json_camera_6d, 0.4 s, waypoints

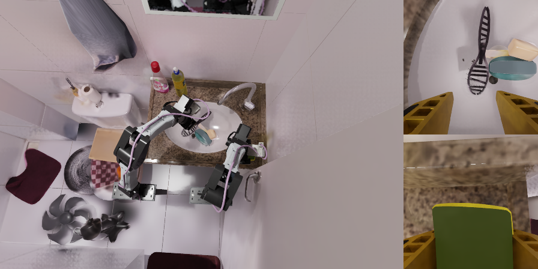R 232 95 1075, 49 26 83, -7 96 -26, 64. L -75 -77 1133, 21 4 98, 71 68 -18, 53. Camera 1248, 0 -26 -97
{"right": {"position": [0.232, 0.095, 1.075], "rotation": [0.870, -0.063, -0.490, -0.075, 0.964, -0.257], "gripper": 0.064}, "left": {"position": [-0.075, -0.077, 1.133], "rotation": [0.667, -0.737, -0.115, 0.715, 0.675, -0.182], "gripper": 0.053}}

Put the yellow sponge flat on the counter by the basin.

{"right": {"position": [0.233, 0.091, 1.081], "rotation": [0.871, -0.080, -0.485, -0.057, 0.964, -0.261], "gripper": 0.079}, "left": {"position": [-0.029, -0.086, 1.178], "rotation": [0.725, -0.666, -0.176, 0.633, 0.745, -0.209], "gripper": 0.051}}
